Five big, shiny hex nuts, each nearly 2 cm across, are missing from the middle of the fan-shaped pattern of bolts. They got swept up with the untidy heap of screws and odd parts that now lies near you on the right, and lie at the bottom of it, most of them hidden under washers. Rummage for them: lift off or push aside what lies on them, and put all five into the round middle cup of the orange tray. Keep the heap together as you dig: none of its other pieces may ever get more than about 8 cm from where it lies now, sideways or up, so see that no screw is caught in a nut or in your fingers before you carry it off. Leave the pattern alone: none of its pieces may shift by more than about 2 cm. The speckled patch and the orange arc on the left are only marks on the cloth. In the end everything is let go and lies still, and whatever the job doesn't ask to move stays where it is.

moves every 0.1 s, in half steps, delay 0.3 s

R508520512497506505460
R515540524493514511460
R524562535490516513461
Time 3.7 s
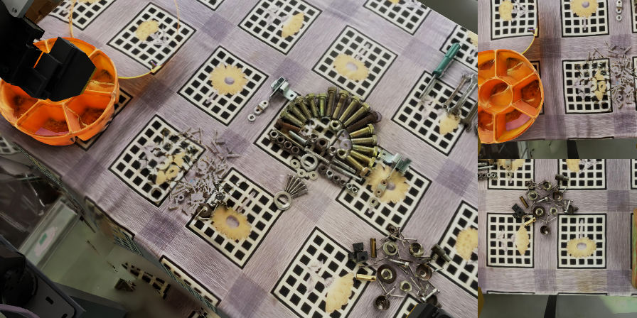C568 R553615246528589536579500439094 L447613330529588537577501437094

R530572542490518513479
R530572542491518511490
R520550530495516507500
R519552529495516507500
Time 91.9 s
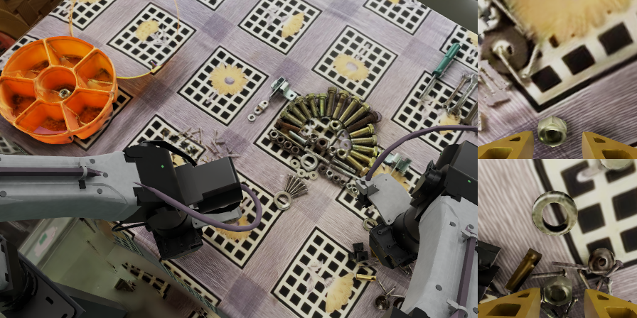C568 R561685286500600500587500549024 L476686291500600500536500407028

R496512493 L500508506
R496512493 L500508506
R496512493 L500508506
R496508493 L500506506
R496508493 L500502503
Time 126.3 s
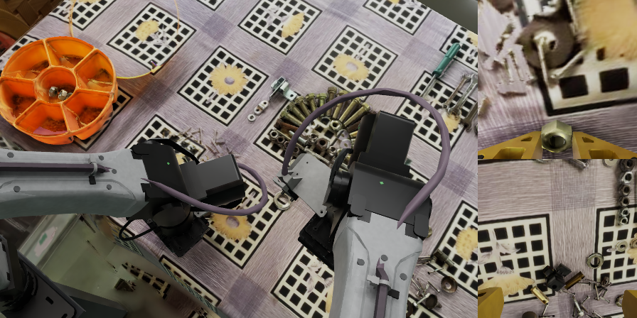C568 R536661290506598518566482573069 L476687292498600499568500427017

L522436508509500474500
L514430504509500477500
L500436500506500482500
L496456498504500489500
L500470500502500493500
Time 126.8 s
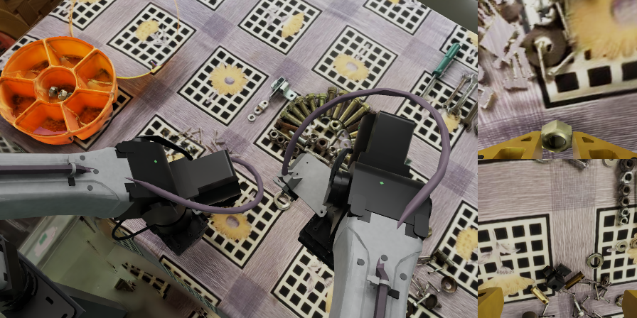C568 R536661290506598518566482573069 L478681292508600502568496427017

L500484500
L500486500
L503486500
L503486500
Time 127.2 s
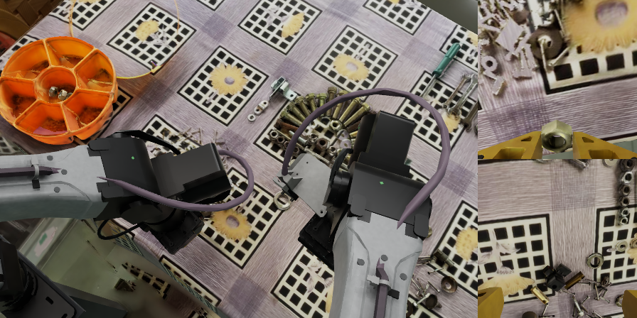C568 R536661290506598518566482573069 L477677292510599503568495427017

L503486500
L506488500
L506492500
L504494502
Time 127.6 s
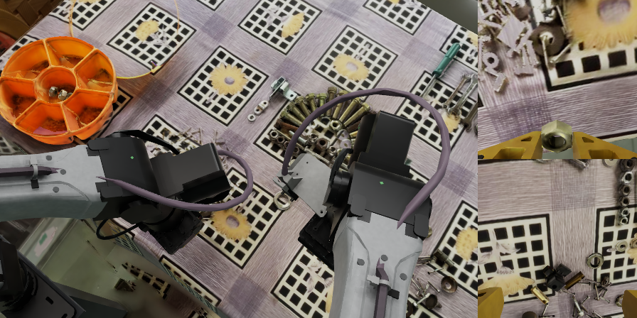C568 R536661290506598518566482573069 L477676292510599503568495427017

L504494502
L506494500
L507494502
L506496500
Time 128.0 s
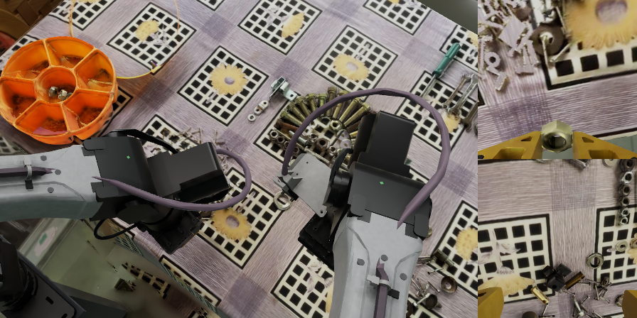C568 R536661290506598518566482573069 L477676292511599503568495427017

L504496502
hold
hold
hold
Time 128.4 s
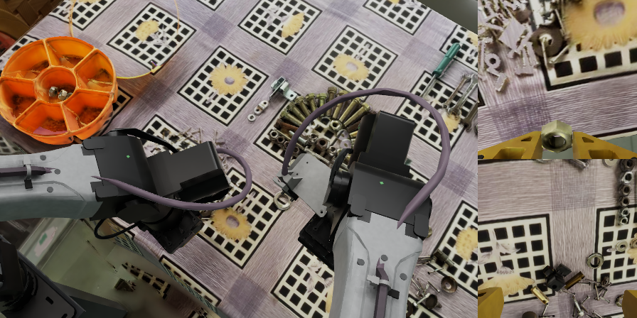C568 R536661290506598518566482573069 L477675292511599503568495427017

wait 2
L496494519501490502500
L491486542501482502500
L485478565503476500500
L478476576504478502500
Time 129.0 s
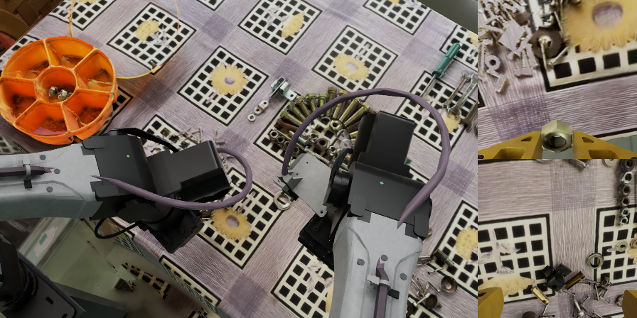C568 R536661290506598518566483573069 L477675292511599503568495427017

L475480573503482503500
L473482573503484503500
L468484574503484503500
L466488571502486506500
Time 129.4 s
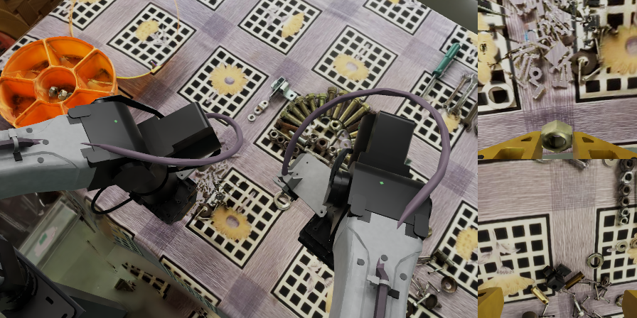C568 R536661290506598518566483573069 L474670304512599506578494438017

L462492569501486507500
L456494569499486508500
L455496567498486507500
L450498565500486506500
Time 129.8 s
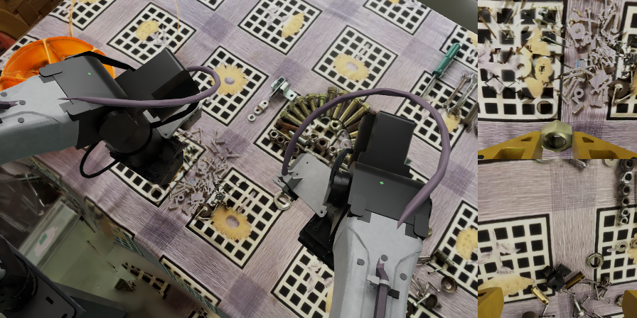C568 R536661290506598518566483573069 L469665316512599509584495446017

L446500564500486506500
L445502559498488507500
L443504556498488507500
L439506554498486507500
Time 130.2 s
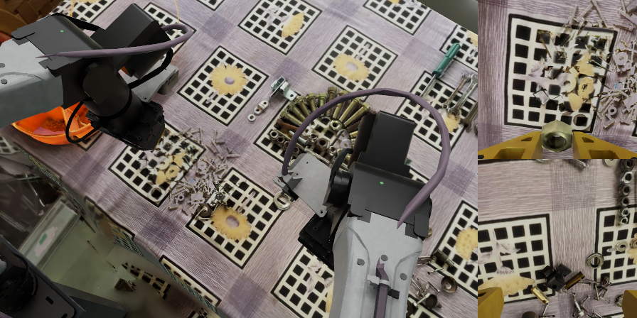C568 R536661290506598518566483573069 L461662327510599511590496456017

L435508553497486505500
L433510551497486505500
L431514548497486505500
L430516544497488505500
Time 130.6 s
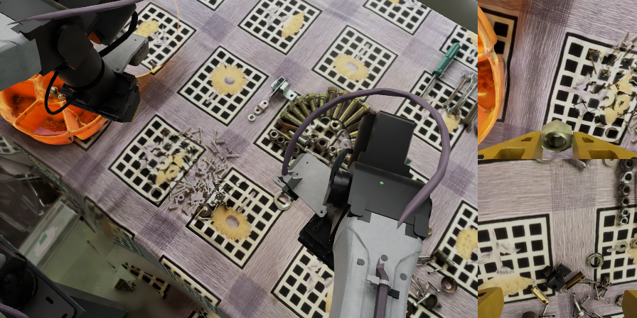C568 R536661290506598518566483573069 L451660337508599513594497466017

L426516539497486505500
L429514537495488504500
L438514532497490503500
L448516525497492503500
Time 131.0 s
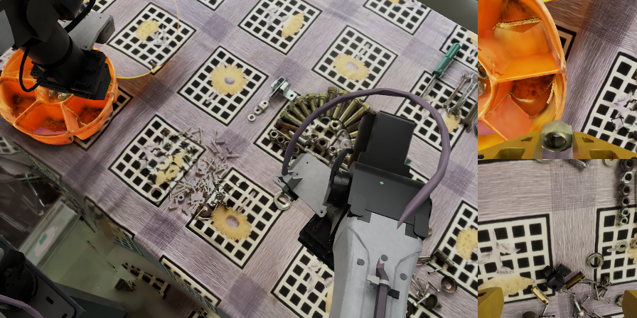C568 R536661290506598518566483573069 L439660345506599514597498476017

L469516513
L475516513497496503500
L476516512497496503500
L472516513497494503500
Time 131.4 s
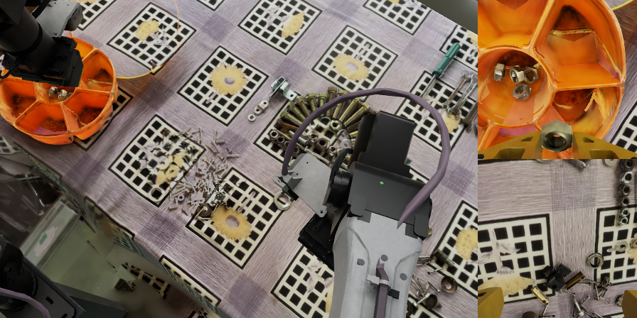C568 R536661290506598518566483573069 L429660349504599515598499482017

L476516512497494503500
L479516512497494503500
L482516513497494503500
L482516513496494501500
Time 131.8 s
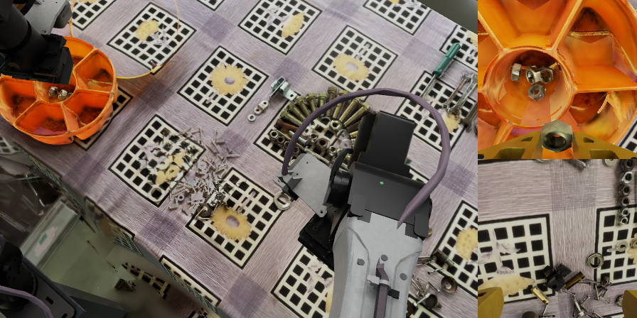C568 R536661290506598518566483573069 L426660350503599515599499485017

L481516511496494501500
L485514510
L492516506
L497516505
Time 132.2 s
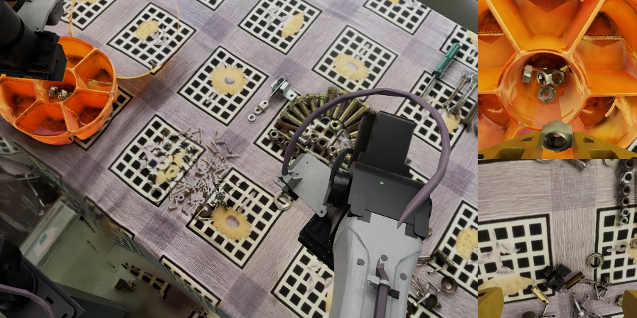C568 R536661290506598518566483573069 L423660351503599515599499488017

L497516503
L497516503
L497516503
L497514503
